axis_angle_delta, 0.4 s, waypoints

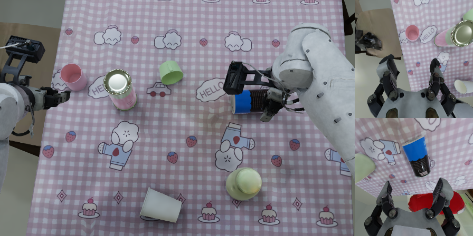R 517 -228 114, 1 4 -100, 97 -25 0, 111. L 500 304 167, 49 -9 -87, -18 -98 0, 85. Camera 225 -11 924, 28 1 -96, 4 -100 0

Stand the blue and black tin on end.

right position: 1.8 3.8 -3.5; rotation: -0.67 0.05 0.74 25.4; gripper: 11.1
left position: -4.2 0.6 3.5; rotation: -0.09 -0.60 0.80 0.1; gripper: 8.7
